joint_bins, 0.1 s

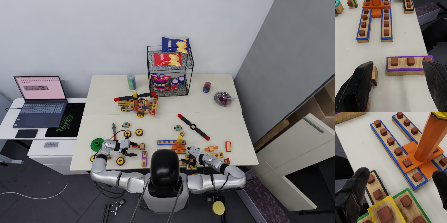R joints -6 -98 42 -32 58 -9 16, 205 -127 88, 40 72 -57, 87 -49 0, 69. L joints -39 85 -62 15 -62 -31 -76, 226 179 107, 0 -88 -48, -100 1 -2, 56. Camera -157 8 1169, 53 -2 -85, -1 -100 2

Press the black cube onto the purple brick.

128 128 128 128 128 128 128 214 115 126 128 124 142 147 131 174
